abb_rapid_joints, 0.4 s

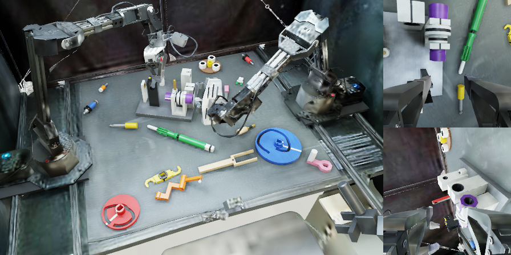R joints 18 28 5 -65 91 -130, 60 -27 145, 94 7 -34, -35 21 -92, 44. L joints 30 15 -6 -20 88 53, 142 87 172, -35 -8 -93, -87 40 29, 42. Camera -712 228 864, 64 -19 -74, -29 -96 0
T_ROB_R: MoveAbsJ [18.2,28.3,4.8,-65.2,90.8,-130.1], vmax, fine, tool0;
T_ROB_R: g_MoveTo 44.4;
T_ROB_L: MoveAbsJ [30.1,14.9,-6.4,-19.7,87.6,53.4], vmax, fine, tool0;
T_ROB_L: g_MoveTo 42.1;

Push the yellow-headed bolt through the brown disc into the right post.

T_ROB_R: MoveAbsJ [12.6,17.7,8.1,-60.4,88.2,-131.1], vmax, fine, tool0;
T_ROB_R: g_MoveTo 56.1;
T_ROB_L: MoveAbsJ [26.5,0.5,7.4,-11.7,83.6,48.4], vmax, fine, tool0;
T_ROB_L: g_MoveTo 45.9;
